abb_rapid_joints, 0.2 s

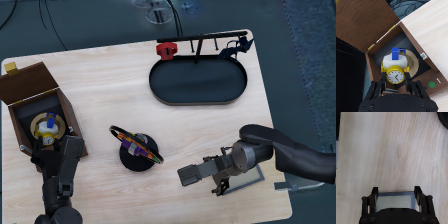R joints 64 58 -101 -118 14 40 42, 253 -136 48, -4 27 -96, 98 20 2, 68. L joints 34 9 7 -132 34 43 -3, 383 270 156, 86 22 -47, -12 -80 -59, 34. Camera 120 -1 1121, 30 -4 -95, -13 -99 0
T_ROB_R: MoveAbsJ [63.5,57.7,-100.7,-118.0,14.0,39.6,42.4], vmax, fine, tool0;
T_ROB_R: g_MoveTo 68.0;
T_ROB_L: MoveAbsJ [33.6,9.3,6.6,-132.1,33.8,42.8,-3.4], vmax, fine, tool0;
T_ROB_L: g_MoveTo 33.6;

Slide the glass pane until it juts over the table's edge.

T_ROB_R: MoveAbsJ [60.8,56.3,-100.4,-115.8,12.2,38.9,42.3], vmax, fine, tool0;
T_ROB_R: g_MoveTo 69.0;
T_ROB_L: MoveAbsJ [28.9,10.1,5.9,-133.0,33.2,52.2,-9.9], vmax, fine, tool0;
T_ROB_L: g_MoveTo 0.0;
